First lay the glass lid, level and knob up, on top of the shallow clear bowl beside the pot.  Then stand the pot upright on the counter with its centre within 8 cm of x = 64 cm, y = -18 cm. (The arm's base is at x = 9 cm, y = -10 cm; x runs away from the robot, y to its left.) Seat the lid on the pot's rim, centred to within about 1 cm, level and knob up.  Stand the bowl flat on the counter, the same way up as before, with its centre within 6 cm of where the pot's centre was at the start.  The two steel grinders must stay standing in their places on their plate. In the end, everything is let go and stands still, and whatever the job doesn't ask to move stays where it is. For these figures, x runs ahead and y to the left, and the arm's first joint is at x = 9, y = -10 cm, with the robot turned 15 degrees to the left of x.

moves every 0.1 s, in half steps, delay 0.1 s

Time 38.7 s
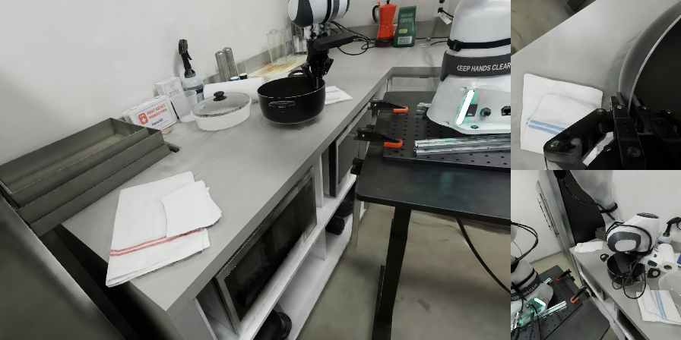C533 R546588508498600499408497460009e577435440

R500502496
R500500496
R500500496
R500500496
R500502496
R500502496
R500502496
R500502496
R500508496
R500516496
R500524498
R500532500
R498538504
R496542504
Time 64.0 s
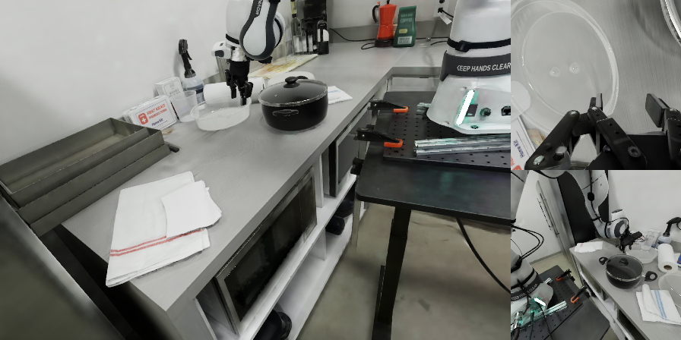C533 R470586498478594525558533425055e555450437

R494532512504498496500
R496528510504498496500
R496522508504498496500
R498522506504498496500
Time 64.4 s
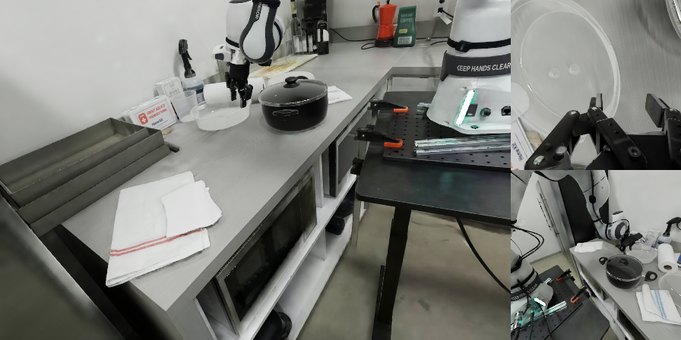C533 R470587499478594525558534425055e554452437

R500520506504498496500
R500520506504498496500
R500520506504498496500
R500520506504498496500
R500522506504498496500
R500520504
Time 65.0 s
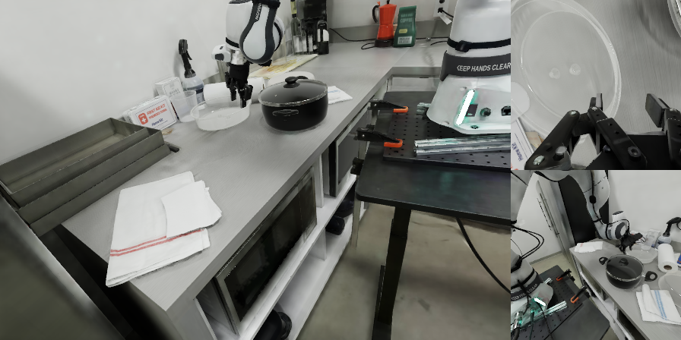C533 R470588499478594525558534426055e553452438

R498514502
R498508502
R498504502
R498504502
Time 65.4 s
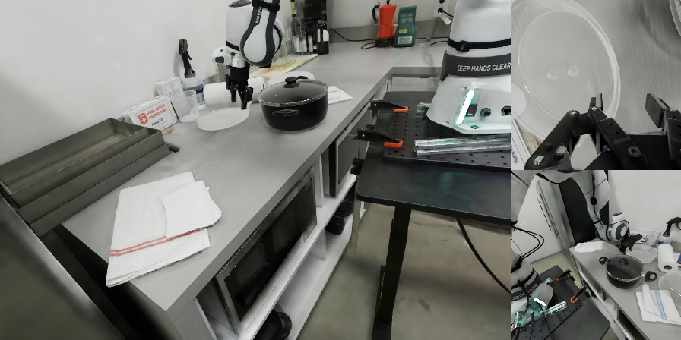C533 R470589500478594526560534427055e552453438

R500504502
R500506500
R500506500
R500504500
R498504500
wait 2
R500504500
R500504500
R496512502
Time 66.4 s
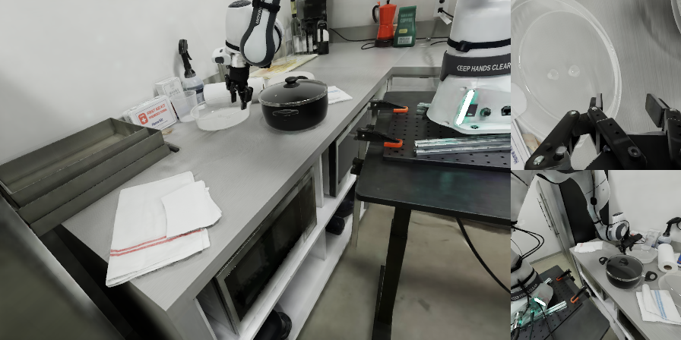C533 R470590500479594526560534427055e552454438

R492520504500504500500
R486538508
R484550510
R482558515
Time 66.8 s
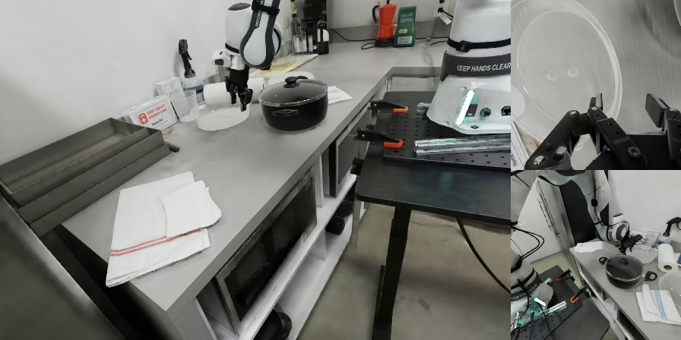C533 R469593500479594526559533427055e551457438

R483560517
R483550517
R484538514
R486528512
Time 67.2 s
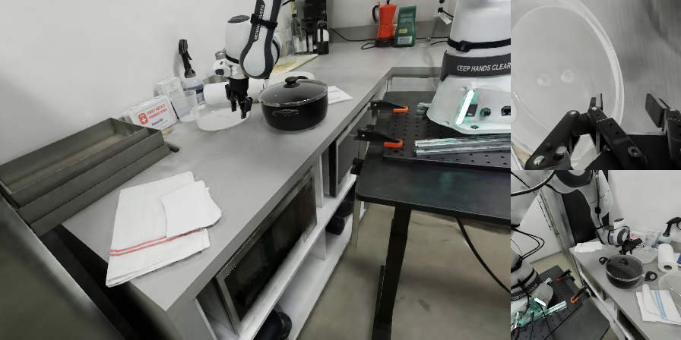C533 R467601502479594526559533427055e548463440

R488520510
R494512506500504502460
R498506500500504502460
R502500496500504502460
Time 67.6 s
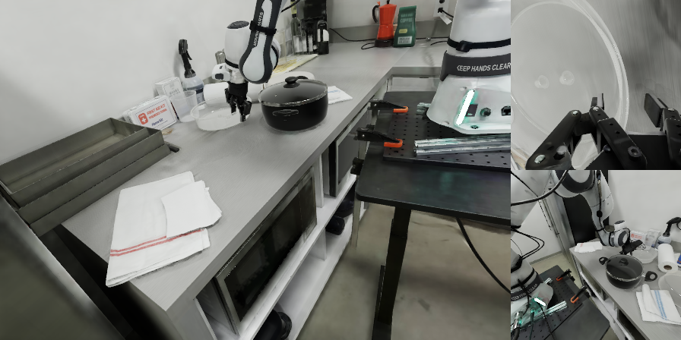C533 R466603503479594526559534427047e547465441

R504498492500504500460
R508496490500504500468
R510496486500504500477
R512496488498502500487
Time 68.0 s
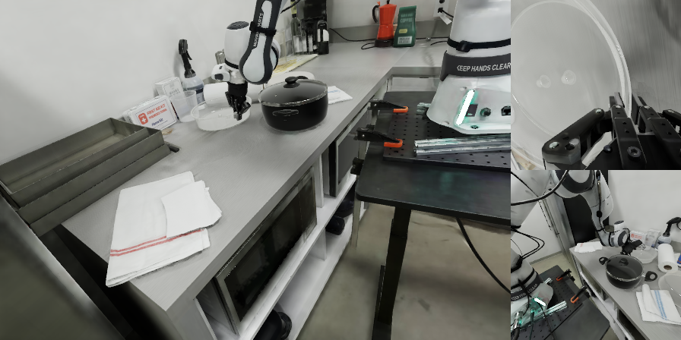C533 R466603502479594527558534427010e547466440

R512496488498502500491
R514496490498502500491
R514496490498502500491
R514496490
R514496490
R514496490
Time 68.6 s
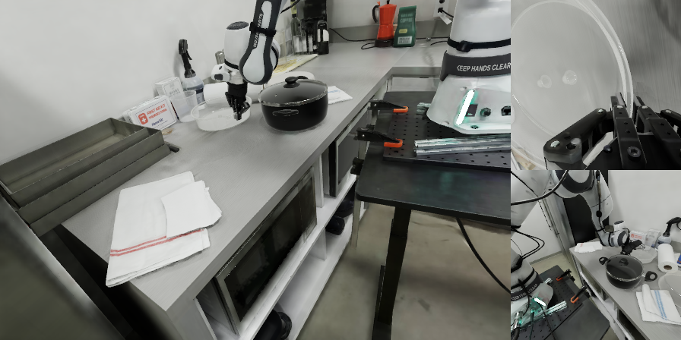C533 R466603502479594527558534427009e546465440

R514496490
R512496490
R510496492
R506496496
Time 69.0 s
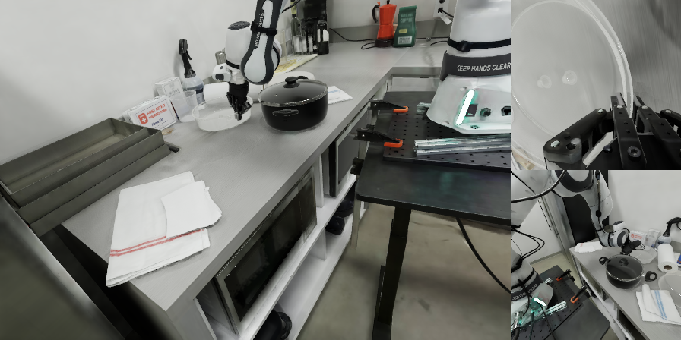C533 R467603501479594527558534426009e547465440

R502496498
hold
hold
hold
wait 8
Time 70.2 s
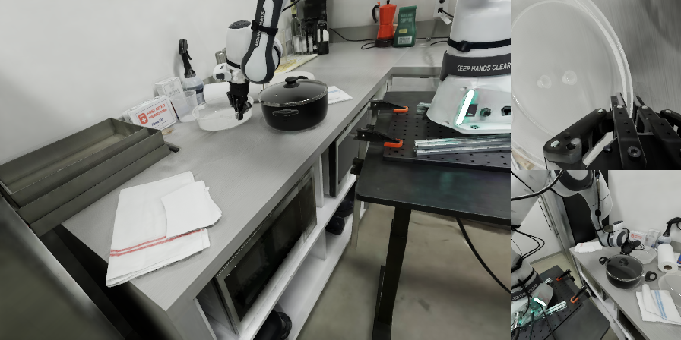C533 R467602501479594527558534426009e547464439

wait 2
R500494492
R500488486
R501482472
R507478458
R512472448
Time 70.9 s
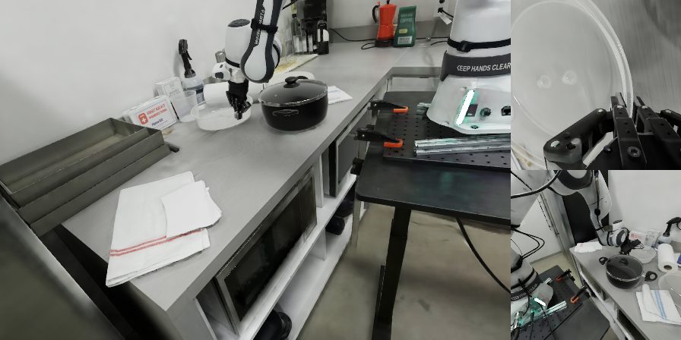C533 R467601498479594526558534426009e547462438

R516466445
R517438457
R515410470
R515384482
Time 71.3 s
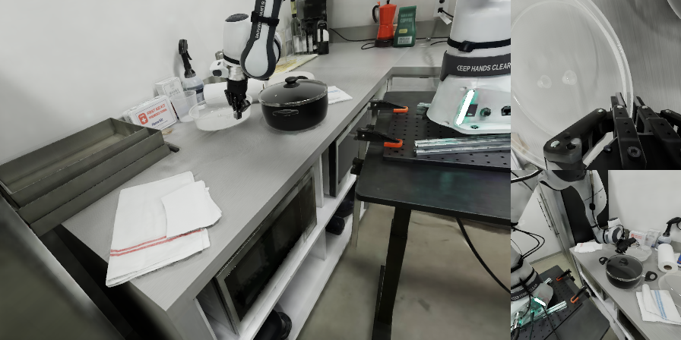C533 R467595490479594526558533426009e549455433

R518370485
R515364474502504498491
R513366458500506498491
R501398414500516498491
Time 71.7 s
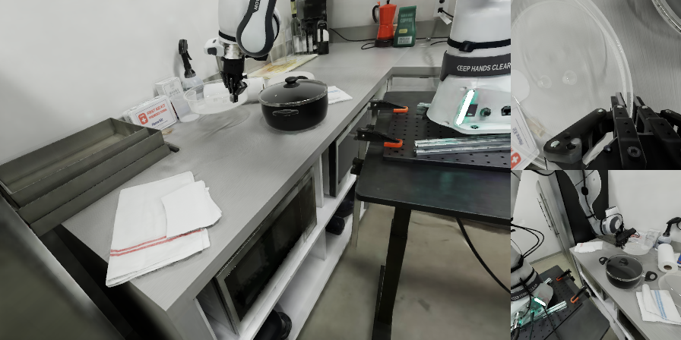C533 R468575488479594527557534425009e555443426

R492430378500524498491
R483468350500532498491
R477494341500536500491
R475506345502538500491
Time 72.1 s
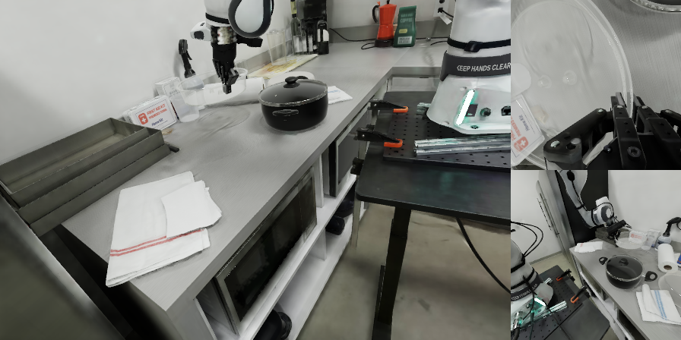C533 R465567471483594528548533419009e558435416

R473510353502538500491
R476526369504536500491
R474544383504534500491
R482570421506526500491
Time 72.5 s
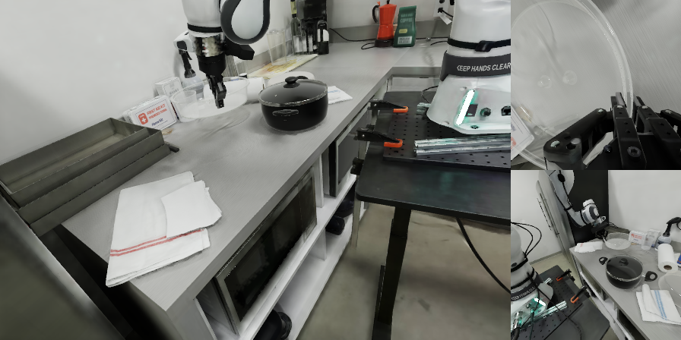C533 R462569445489595530532532411009e555435403

R483594453506518500491
R484602487506510500491
R478600505506504502491
R472586513506500504491
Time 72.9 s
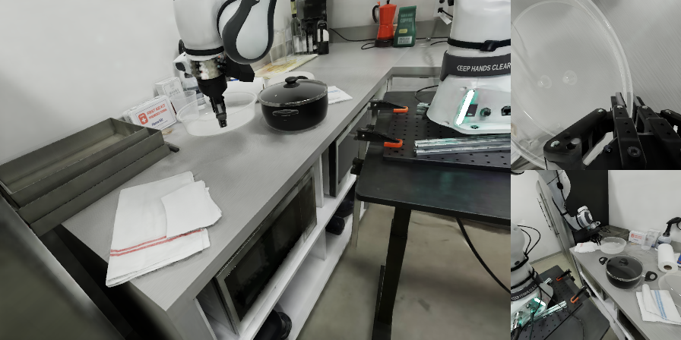C533 R464581433495595531523531408009e549440397

R468574513506498506491
R468560511504498506491
R466552509504496506491
R468544509504496506491
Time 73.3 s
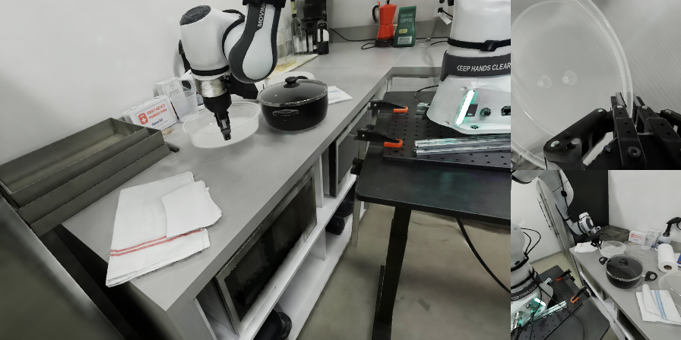C533 R465589433495595531522532408009e545445396

R468540509504496506491
R470536509504496506491
R470532509504496506491
R472526509504498506491
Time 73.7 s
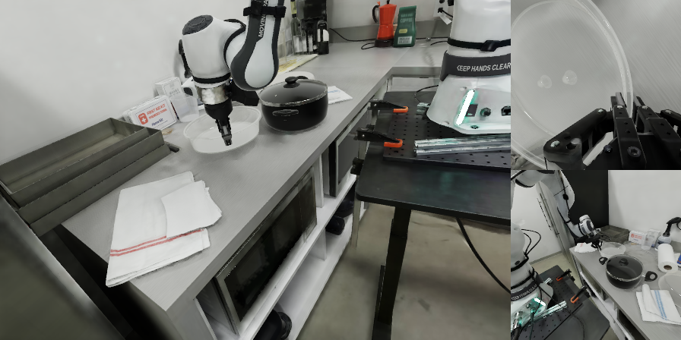C533 R464593433495595531522532408009e543447396

R472520509504498506491
R472516509504496506491
R472514509504496504491
R472514509504496504491
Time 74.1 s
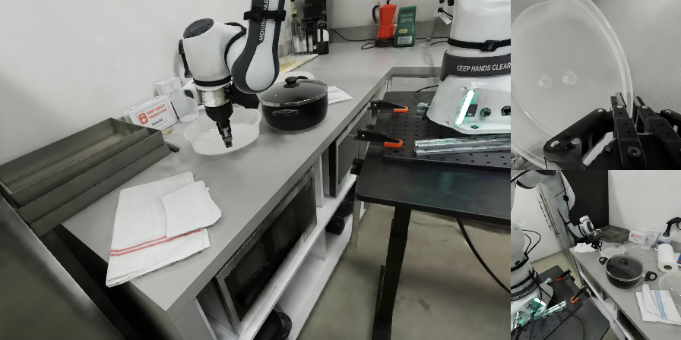C533 R464595433494595531522532408009e542448396

R472514509504496504491
R474514509504496504491
R474514509504496504491
R474514509504496504491
R474514511504496504491
R474514511504496504491
R478514509
R480512507
R482510507
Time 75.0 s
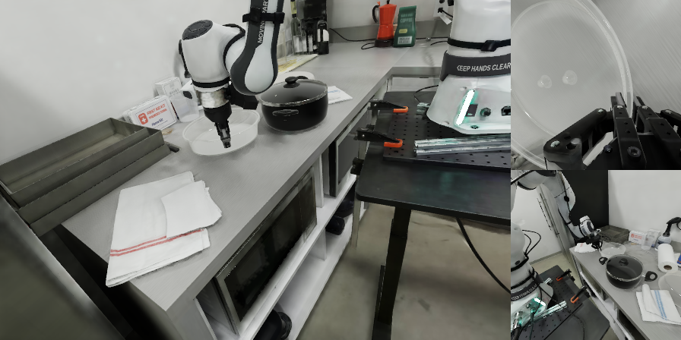C533 R463595433494595532522532408009e541449396

R482508507
R482508507
R484508506
R486508504
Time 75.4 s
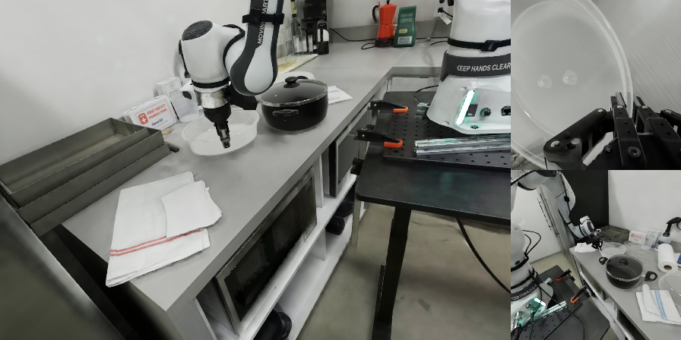C533 R462595434493594532523533408009e541450396

R490508502
R494506502
R494504502
R496502502
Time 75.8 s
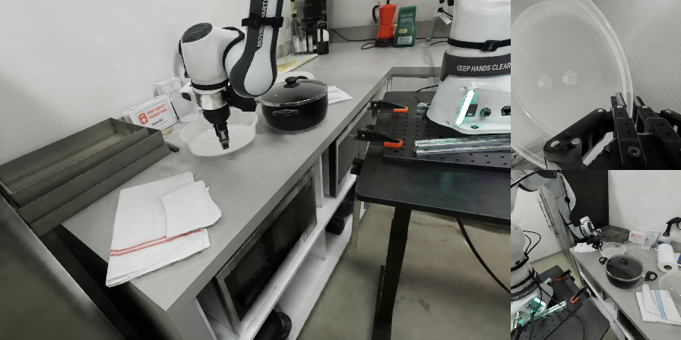C533 R461596434493594533523533409009e540451395

R496502502
R496502500
R496502500
R496502500
R496502502
R496502502
R496502502
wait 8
R500506500
R502514500
R500522500
R500528500
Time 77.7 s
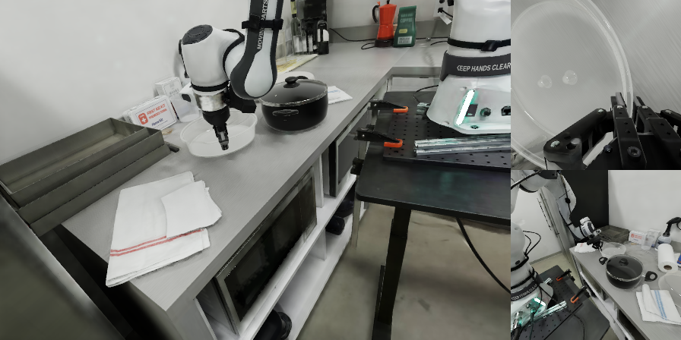C533 R461598434492594533523534409009e539452395

R500530500
R498530500
R498520502500500500535
R496512502500500500535
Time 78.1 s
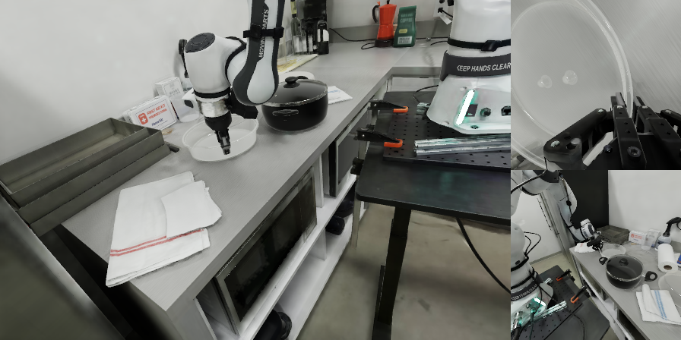C533 R461602434492594533523534409010e538454395

R496504502500500500534
R498502500500502500524
R502502500500502500515
R504504500500502500506
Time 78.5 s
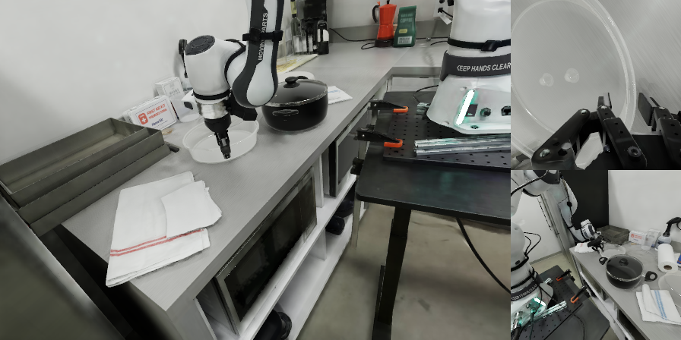C533 R460602434492594533523534409041e537455395

R504504498
R504504498
R504504498
R504504498
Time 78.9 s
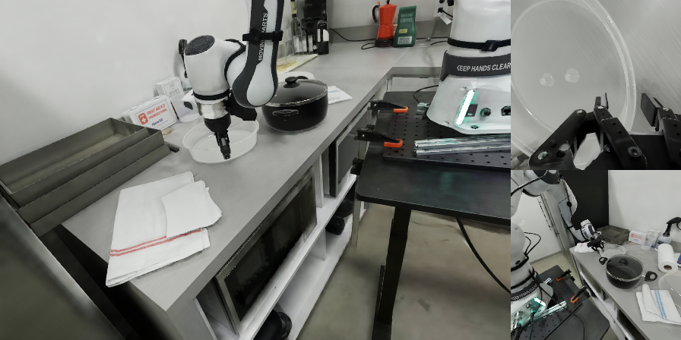C533 R460602434492594533522534409044e538455394

R504504500
R504504500
R504502500
R504492496
R504482492
R505460484
R509438478
R515408470498500498510
R527386463498500496510
R539370457498502494526
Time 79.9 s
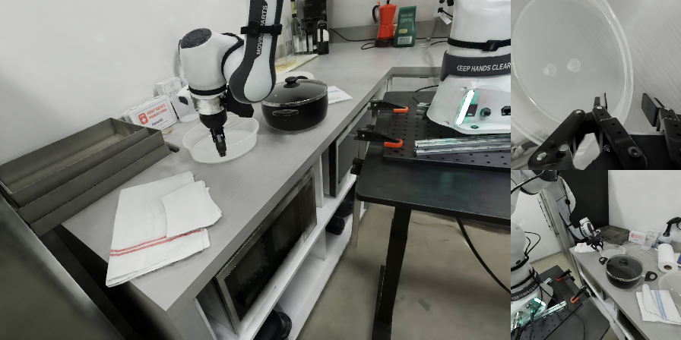C533 R458596432489594533522535409050e540452393

R545364455498502494518
R549376458498500492528
R551392462498500492518
R549418472498500492514
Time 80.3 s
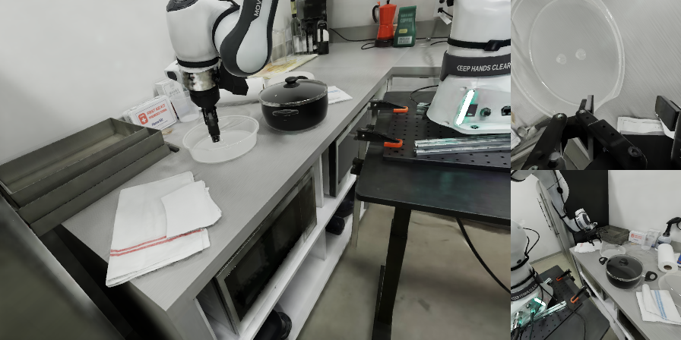C533 R458577425489594533521535409083e549440392

R545438479500500492505
R542462487500500492500
R536478493500500492500
R534486495500500494500
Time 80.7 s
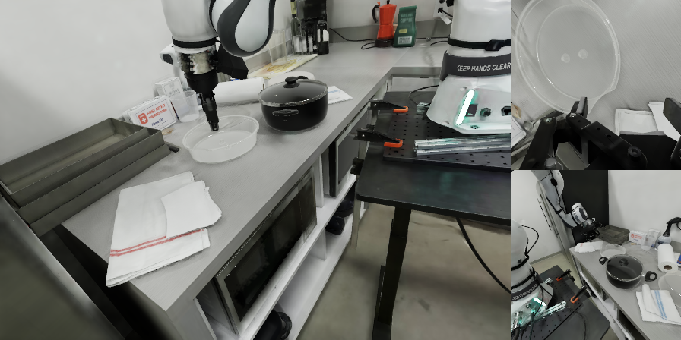C533 R460571423490594533522535409088e554435392

R530490497500500494500
R530490497
R528488497
R526488497
R526488497
R526488495
R526488495
R526488495
R526488497
R526488497
R524488497
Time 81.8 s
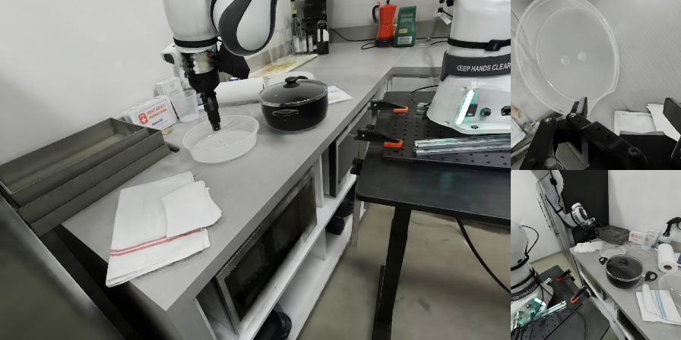C533 R461571423490594533522535409088e555435392

R522488497
R520490497
R516490498
R514494498
